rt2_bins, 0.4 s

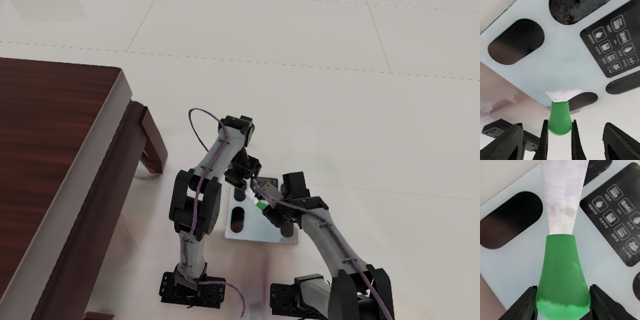R 250 -47 113, 28 40 -87, 81 -58 0, 34. L 307 31 165, -20 -28 -94, 82 -57 -1, 55. Camera -85 36 931, 54 3 -84, 9 -100 2

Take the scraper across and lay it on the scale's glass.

0 128 129 128 128 128 127 255 127 127 116 129 128 126 95
